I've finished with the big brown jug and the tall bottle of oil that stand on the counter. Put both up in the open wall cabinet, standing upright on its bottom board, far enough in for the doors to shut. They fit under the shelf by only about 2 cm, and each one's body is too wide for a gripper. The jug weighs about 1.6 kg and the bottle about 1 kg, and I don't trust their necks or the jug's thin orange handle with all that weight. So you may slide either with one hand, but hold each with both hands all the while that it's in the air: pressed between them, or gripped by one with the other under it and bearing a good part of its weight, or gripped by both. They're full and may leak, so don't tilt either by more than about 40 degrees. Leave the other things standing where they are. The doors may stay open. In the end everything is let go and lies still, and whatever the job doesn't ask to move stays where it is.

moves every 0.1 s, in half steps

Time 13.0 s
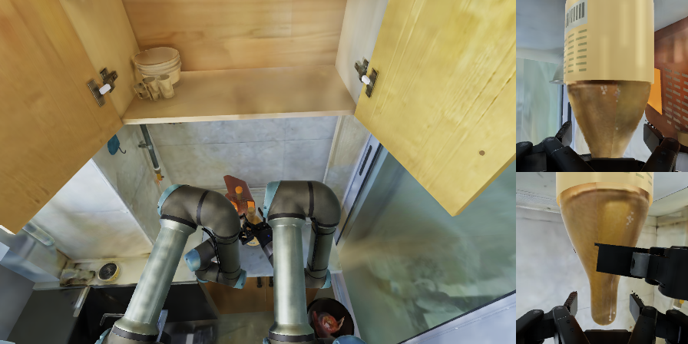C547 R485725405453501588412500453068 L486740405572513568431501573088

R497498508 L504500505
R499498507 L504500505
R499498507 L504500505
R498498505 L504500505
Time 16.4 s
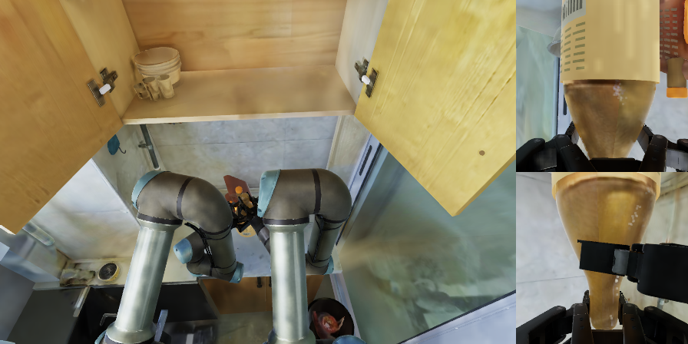C547 R478695403449501586414500449033 L483710403569513571428501569073

R468376468502490499490 L467376470500490500490
R468376468502490499490 L468376469500490500490
R471376466502490499490 L471376471502490499490
R476374467501492502490 L473376470502492499490
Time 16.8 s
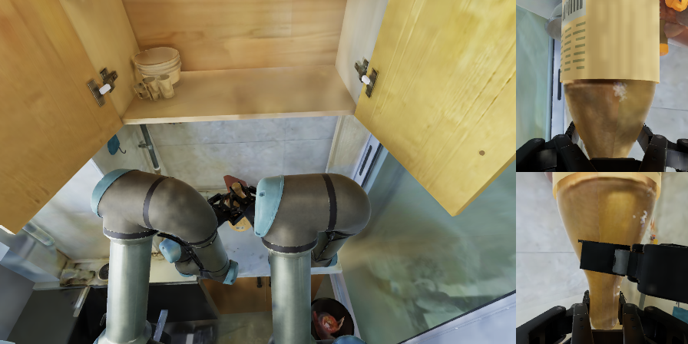C547 R472670396442501582418500442033 L477685396563513576423500564073

R480374467501492502490 L479376468502492499490
R482372466503494501490 L481374469500492500490
R486372465502494499490 L487374468500494500490
R490374465 L491374467500496500490
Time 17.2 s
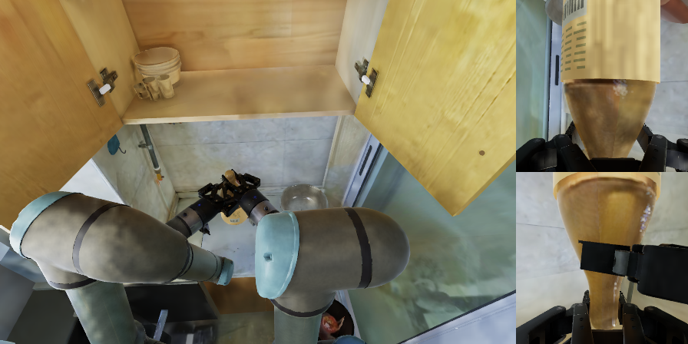C547 R469647390439501579421500439033 L474662391560513579420500561073

R494372464502494499490 L493374466
R497372465 L496374467502496499490
R497370467502494499490 L497372467502496499490
R498370468 L498372468
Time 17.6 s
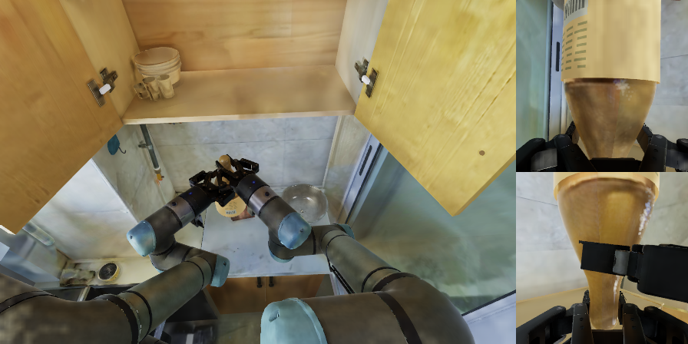C547 R468625384437501577423500437033 L473640384558513580419500559072

R496368474 L496370474500496500490
R495368476503498501490 L496370478
R491366484 L491368484502496499490
R489368489503496501490 L489368489
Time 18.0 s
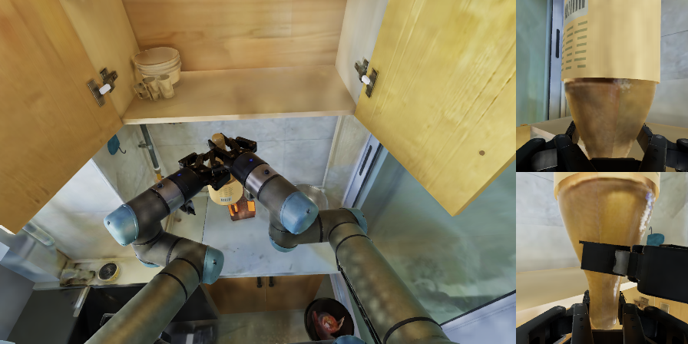C547 R467601380436501577423500436033 L471616381556513582418500557072

R487366494 L487368494502496499490
R488366496500496500490 L488370496
R488366496 L486368497
R488368496 L487370499500498500490
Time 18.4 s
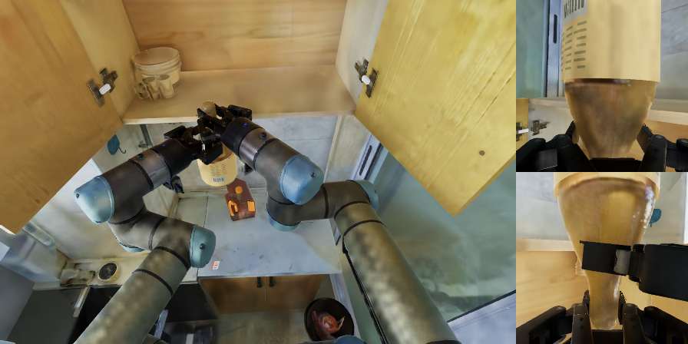C547 R464578380434501575425499434033 L469593381555513582417500555072

R488366496503498501490 L486370497
R488366496 L486368497
R488366496502496499490 L486370497500498500490
R486368497 L487370499
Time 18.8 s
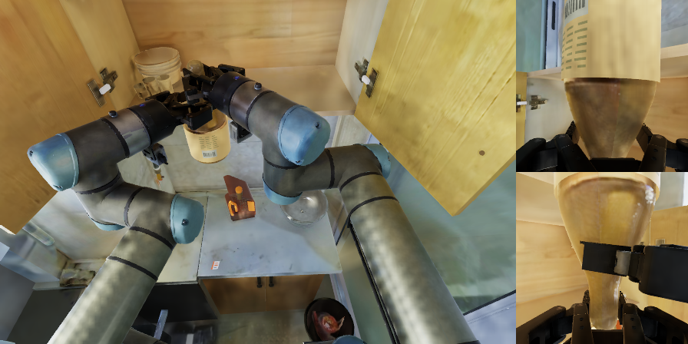C547 R462554380433501574426500433033 L467569380554513583416500554072

R488382496 L487384499500496500490
R488392498503498501490 L488396498
R495436498 L493440499
R497472499 L497474499
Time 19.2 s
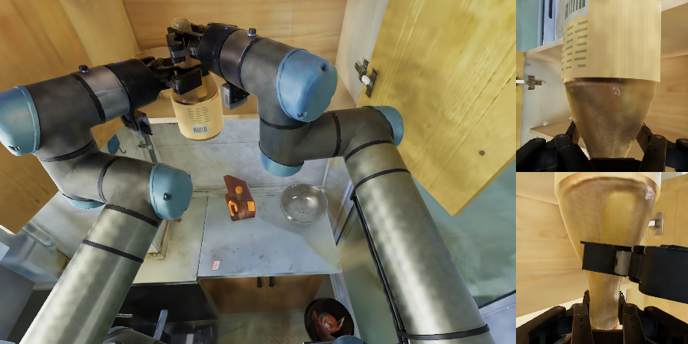C547 R460538380432500573427500432033 L465553380552513584415500553072

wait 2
R501496497
R501496497
R501496497
hold
R497496510 L496500512
R494498522 L493500524
R491498532 L489500532
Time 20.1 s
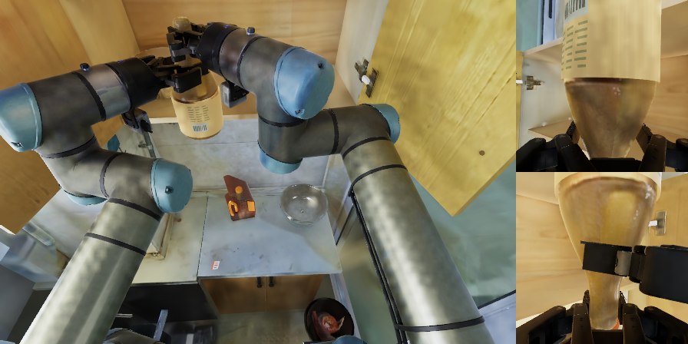C547 R459538382432500573427500432033 L464553383553513584415500553072

R490498530 L489500532
R490496530500498500490 L489500532502498499490
R491496532 L489500532
R490498530 L489500532
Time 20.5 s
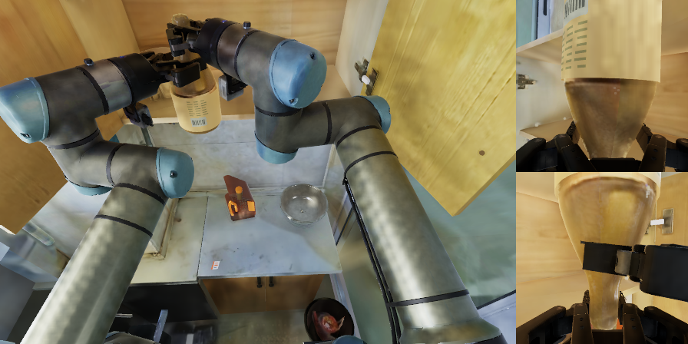C547 R458538387431501573427500431033 L463553388552512584415500553072

R495498519 L494500522
R495496519 L494500522
R492496523 L493500524500498500490
R491498532 L489500532
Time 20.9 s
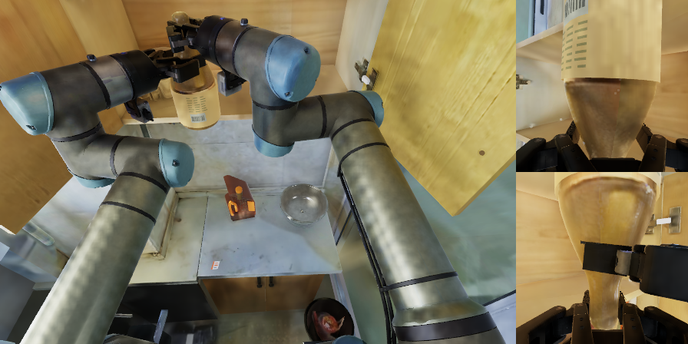C547 R456538392431501573427500431033 L461553393552512585415501552072

R490498530 L489500532
R490496530 L489500532
R490496530500498500490 L489500532
R491496532 L489500532500498500490
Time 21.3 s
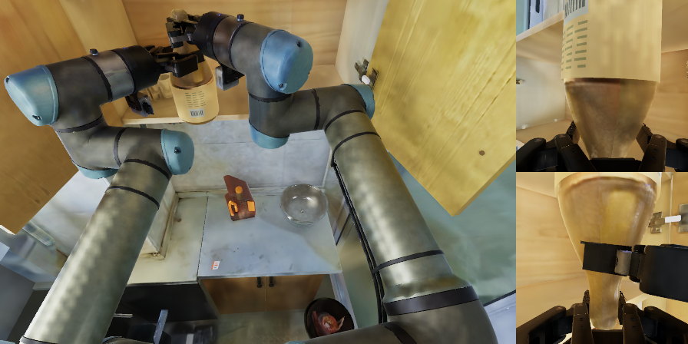C547 R455538398431501572428500431033 L459553399552512585415501552072

R494498522 L493500524
R494498522 L493500524
R492498523 L493500524
R490498530 L489500532
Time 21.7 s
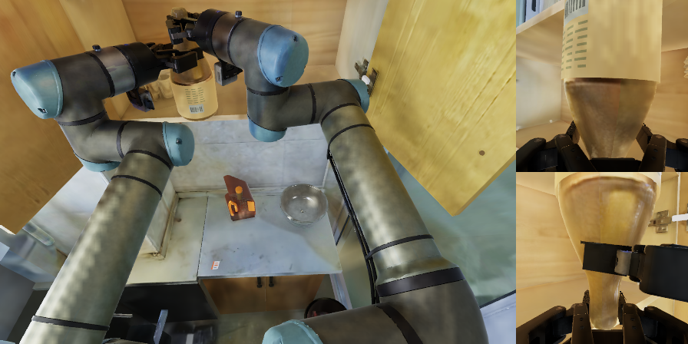C547 R453539402431501572428500431033 L458553403551513585414501552072

R490498530502498499490 L489500532501498502490
R491498532 L490500534
R490498530 L489500532
R491498527 L490500530
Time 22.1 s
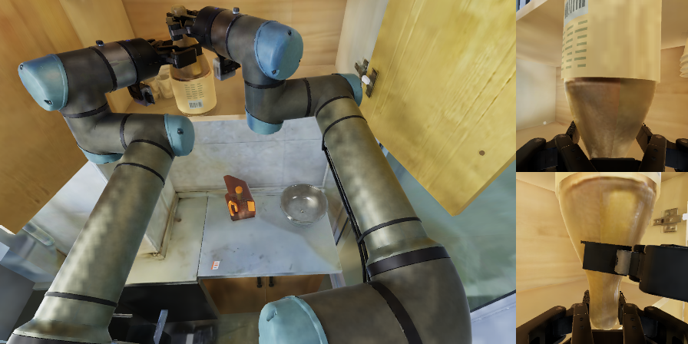C547 R452539408430501572428500430033 L456553409551513585414500551071

R493496520 L492500523
R494498517 L493502520
R494500517 L495504519
R495502519 L495504519
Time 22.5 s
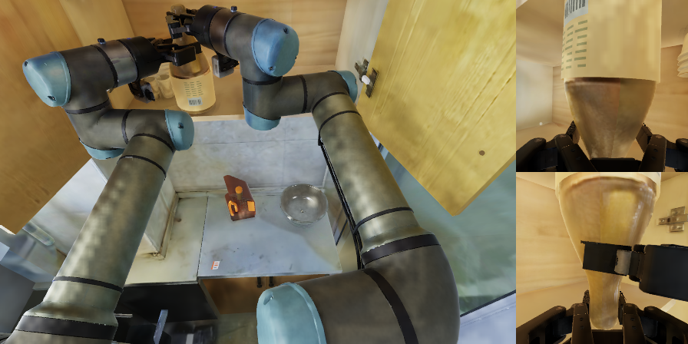C547 R451539412430501572428500430033 L455554413551513585414500551071

R496500517 L495504519
R495500515 L496502517500498500490
R496500512 L495502515
R496498512501498502490 L496502512
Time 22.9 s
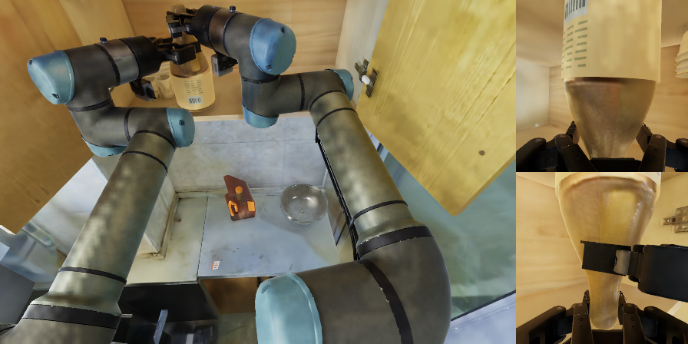C547 R450540414430501572428500430033 L455554415550513586414500550071

R498500512 L496502512
R497498510 L496502512
R497500510 L498502512
R497498508 L497502510
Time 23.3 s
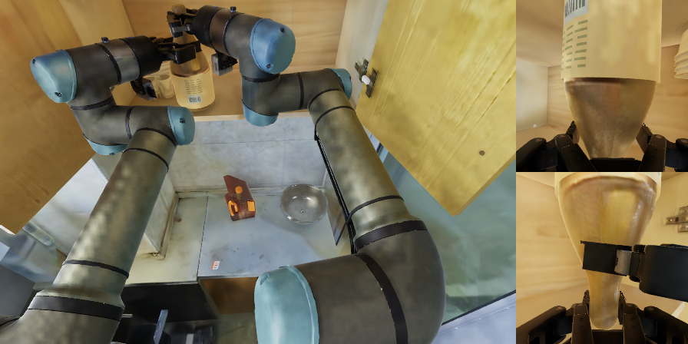C547 R450540416430500571429500430033 L454555417550513586414500550071

R496498506 L497502508
R498498505 L499502507
R498500505 L499502507
R499500507 L499502509
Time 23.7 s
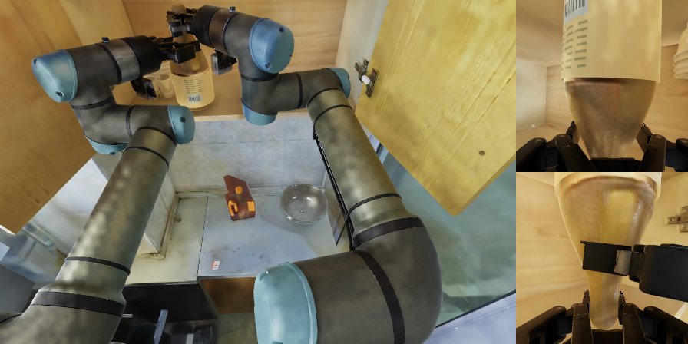C547 R449540417430500571429500430033 L454555418550513586413500550071

R499500507 L499502509
R498500505 L499502507
R498500505 L499504507
R498500505 L497504508
